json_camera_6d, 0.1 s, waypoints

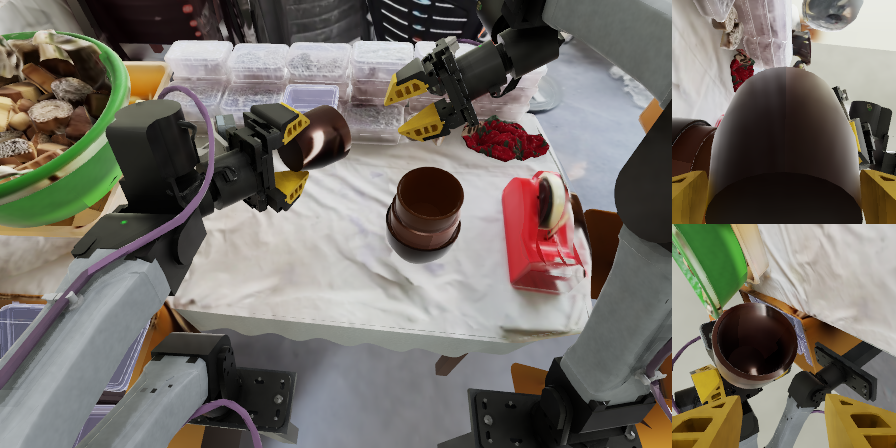R 86 -151 489, -85 36 39, 52 69 50, 38. L -49 -99 475, 72 -44 53, 6 -73 -68, 71. Camera 570, -4 -57 -82
{"right": {"position": [0.086, -0.151, 0.489], "rotation": [0.091, -0.633, 0.769, 0.522, 0.688, 0.504], "gripper": 0.038}, "left": {"position": [-0.049, -0.099, 0.475], "rotation": [-0.689, -0.522, 0.502, 0.057, -0.730, -0.681], "gripper": 0.071}}

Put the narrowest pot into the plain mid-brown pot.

{"right": {"position": [0.083, -0.162, 0.473], "rotation": [0.158, -0.575, 0.803, 0.443, 0.768, 0.462], "gripper": 0.038}, "left": {"position": [-0.040, -0.127, 0.442], "rotation": [-0.638, -0.636, 0.433, -0.030, -0.542, -0.840], "gripper": 0.031}}
